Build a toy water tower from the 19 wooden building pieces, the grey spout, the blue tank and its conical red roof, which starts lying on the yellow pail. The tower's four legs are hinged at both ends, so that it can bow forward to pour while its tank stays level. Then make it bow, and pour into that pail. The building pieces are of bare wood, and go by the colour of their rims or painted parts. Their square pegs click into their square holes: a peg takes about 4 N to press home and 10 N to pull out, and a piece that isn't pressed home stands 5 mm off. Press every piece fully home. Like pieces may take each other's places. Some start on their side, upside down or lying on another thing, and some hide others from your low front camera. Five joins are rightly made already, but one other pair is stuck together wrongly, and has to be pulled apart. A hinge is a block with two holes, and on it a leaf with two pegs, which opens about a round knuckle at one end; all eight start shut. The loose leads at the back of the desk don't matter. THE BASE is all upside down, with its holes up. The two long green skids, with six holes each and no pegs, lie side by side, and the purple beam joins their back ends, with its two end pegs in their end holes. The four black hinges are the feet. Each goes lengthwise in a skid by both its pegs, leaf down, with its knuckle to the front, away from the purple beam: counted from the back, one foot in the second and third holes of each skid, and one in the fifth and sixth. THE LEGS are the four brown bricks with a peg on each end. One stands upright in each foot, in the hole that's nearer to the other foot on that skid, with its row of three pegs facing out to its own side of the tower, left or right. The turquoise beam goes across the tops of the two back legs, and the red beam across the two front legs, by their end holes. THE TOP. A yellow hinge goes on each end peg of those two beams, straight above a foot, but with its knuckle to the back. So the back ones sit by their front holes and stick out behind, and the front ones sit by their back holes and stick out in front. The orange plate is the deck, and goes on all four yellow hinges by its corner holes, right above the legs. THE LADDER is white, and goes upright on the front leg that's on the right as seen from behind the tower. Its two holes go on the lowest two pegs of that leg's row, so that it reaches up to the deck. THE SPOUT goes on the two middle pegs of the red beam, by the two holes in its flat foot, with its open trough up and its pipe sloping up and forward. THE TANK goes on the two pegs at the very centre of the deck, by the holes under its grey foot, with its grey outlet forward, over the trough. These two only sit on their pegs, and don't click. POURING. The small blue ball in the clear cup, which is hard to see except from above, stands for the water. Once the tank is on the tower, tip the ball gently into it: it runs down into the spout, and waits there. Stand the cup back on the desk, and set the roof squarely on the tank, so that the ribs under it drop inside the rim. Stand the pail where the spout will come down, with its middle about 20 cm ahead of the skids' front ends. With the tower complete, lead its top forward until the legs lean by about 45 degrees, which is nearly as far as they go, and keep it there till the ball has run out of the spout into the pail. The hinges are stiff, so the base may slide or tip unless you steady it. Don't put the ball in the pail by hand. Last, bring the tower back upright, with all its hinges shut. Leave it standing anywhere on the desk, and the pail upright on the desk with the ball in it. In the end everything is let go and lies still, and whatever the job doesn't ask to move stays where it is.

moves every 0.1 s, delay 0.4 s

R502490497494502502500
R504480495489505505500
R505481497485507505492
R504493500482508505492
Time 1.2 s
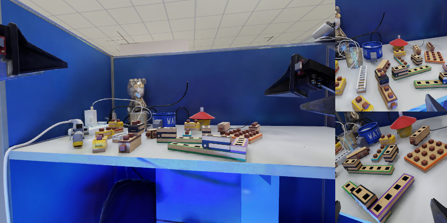C502 R555499325470521593592531523088 L448484320553499585585501447088

R504500503482509504490
R504499506483510504494
R504500509483511502492
R502501511484511500494
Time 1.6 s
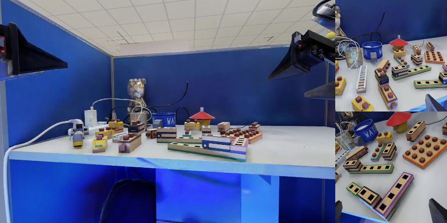C502 R556493324474536590592538511081 L448484320553499585585501447088

R501504514484512498492
R500505516485513497494
R498507519486513495492
R496509520487513493494
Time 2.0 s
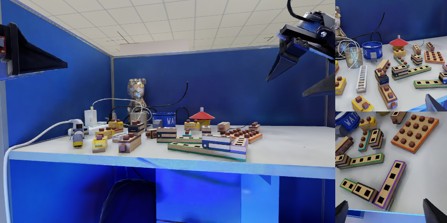C502 R556494328483555582591540492070 L448484320553499585585501447088

R492514523489513490491
R490518525491513488493
R489521524494512487500
R490521521497510488500
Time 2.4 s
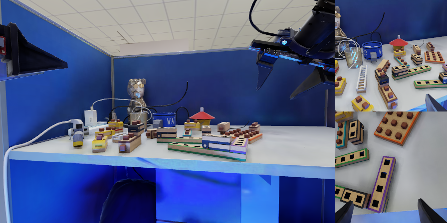C502 R554497335499571570591530472060 L448484320553499585585501447088

R491518518499508490500
R495508512501505494500
R499507510501504496500
R501510509501503496500
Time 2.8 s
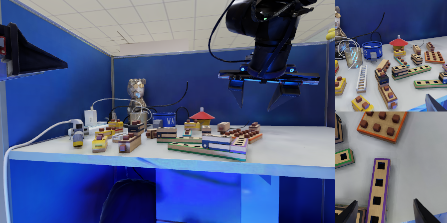C502 R549505342517578561591512459054 L448484320553499585585501447088

R500512508501503496500
R500509507501502497500
R501507506501502497500
R501505506502502498500
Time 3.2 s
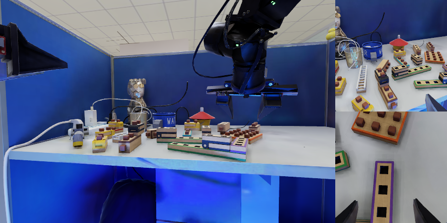C502 R547511347525577558589505455054 L448484320553499585585501447088

R502504505502502498500
R501504504501502498500
R502505504501502497500
R502503504501502497500
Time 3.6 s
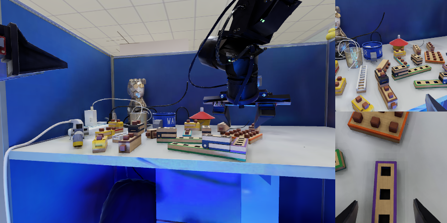C502 R546516349528577557589502454054 L448484320553499585585501447088

R502500503
R502498502
R502497501
R502498501
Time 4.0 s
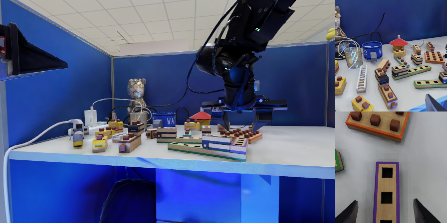C502 R546519350530576557588500453054 L448484320553499585585501447088

R502498501
R502498501
R502497501
R503497501
R503498501
R503498501
R503498501
R503498500
R503498501
R502498500
R502498500
R502499500
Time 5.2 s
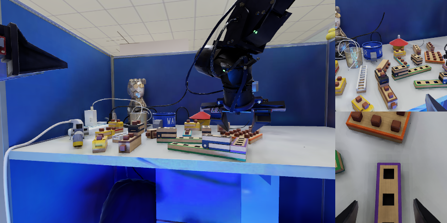C502 R546519350531576557588500452054 L448484320553499585585501447088

R502499500
R502498500
R502498500
R502499500
R502499500
R502498500
R502499500
R502499500
R502498500
R501498500
R502499500
R502499500
R502498500
R502498500
R502499500
R502499500
R502498500
R502498500
R502499500
R502499500
R502499500
R502498500
R502498500
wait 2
R505506506
R507511511
R506513512
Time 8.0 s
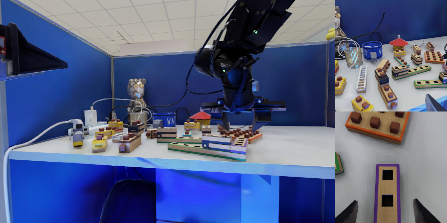C502 R546519350532575558588500452054 L448484320553500585585501447088

R504512509501499500500
R502511507
R501510506
R501508506
R500506503
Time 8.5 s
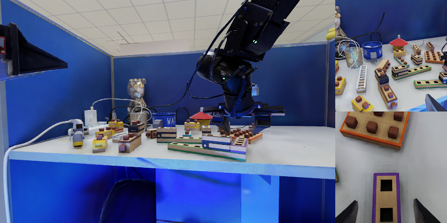C502 R548522354533574558587500451054 L448484320553500585585501447088

R500506503
R500507503
R500509504
R499507503
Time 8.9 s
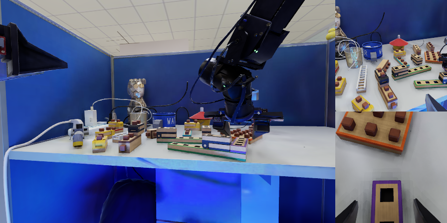C502 R549524356533574559587500451054 L448484320553500585585501447088

R499504501
R498502500
R498502499
R498502499
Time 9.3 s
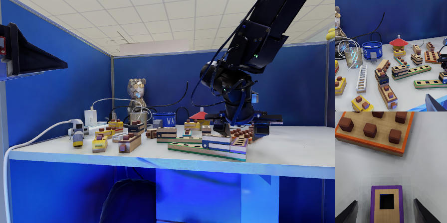C502 R550526357533574559587500451054 L448484320553500585585501447088

R499502500
R499502500
R498502499
R498502499
R498502499
R498502500
R498502500
R498502499
R498502499
R498502500
R499502500
R498502499
R498502499
R498502499
R498502500
R498502500
R499502499
R498502500
R498502500
R498502499
R498502499
R498502500499499501464
R498502500499499501464
R498502499499499501477
R498502499499499501487
R498502499499499501487
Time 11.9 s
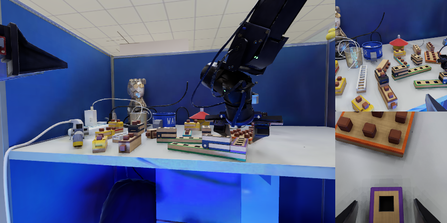C502 R550526358533574559587500451040 L448484320553500585585501447088

R498502499499499501487
R499495499
R499487499
R499481500
R499478501
R499486500
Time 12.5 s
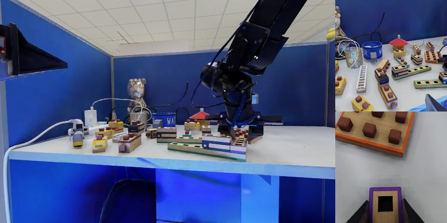C502 R550526357533574558587500451031 L448484320553500585585501447088

R500493500
R500497501
R499497502
R499497502
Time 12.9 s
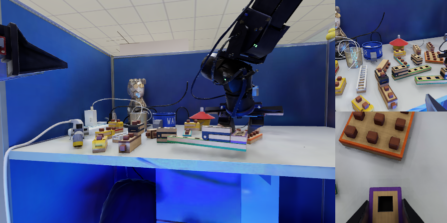C502 R550520357532575558587500451031 L448484320553500585585501447088

R499497502
R499497502
R499497502
R498497502
R498497502
R499498502
R500498501
hold
R499498501
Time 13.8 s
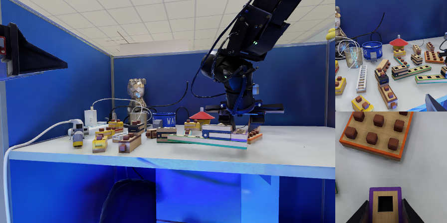C502 R550520357532575558587500451031 L448484320553500585585501447088

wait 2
R490488510502493500490
R479477520502487500490
R473481526503484500490
R475492523503484499490
R478501517501486498490
R482504514502489499490
R485505513502492500490
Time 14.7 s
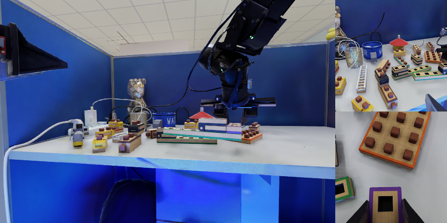C502 R546515362526574562591501460031 L448484320553500585585501447088

R488507510502494500490
R490506508502495500490
R491504508502495500490
R492505506501496500490
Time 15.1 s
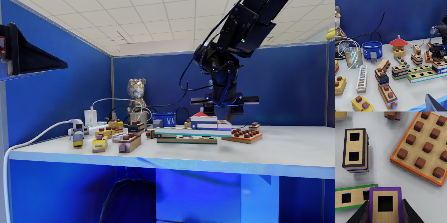C502 R538515369517572567597500475031 L448484320553500585585501447088

R492505505501496500490
R492504506501496501490
R492503506502497501490
R495501504
